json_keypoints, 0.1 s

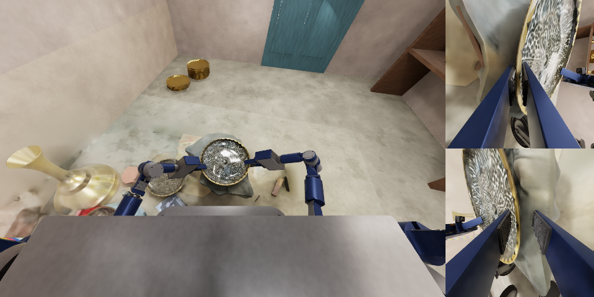R 530 -151 270, 26 72 -65, 1 -67 -74, 30. L 505 98 271, 38 -64 -66, 11 -68 72, 7. Base. Camera 120 -1 973, 59 -1 -81, 0 -100 1
{"right": {"points": [498.9, -237.2, 348.3, 529.4, -134.3, 288.9, 530.1, -168.0, 252.0]}, "left": {"points": [458.7, 174.6, 351.1, 506.3, 88.3, 281.2, 503.3, 107.0, 261.5]}, "base": [0.0, 0.0, 0.000]}

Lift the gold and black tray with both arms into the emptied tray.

{"right": {"points": [499.8, -234.6, 346.0, 530.3, -131.8, 286.7, 531.0, -165.6, 249.7]}, "left": {"points": [459.1, 175.0, 350.9, 505.9, 90.9, 278.6, 503.7, 104.5, 264.1]}}
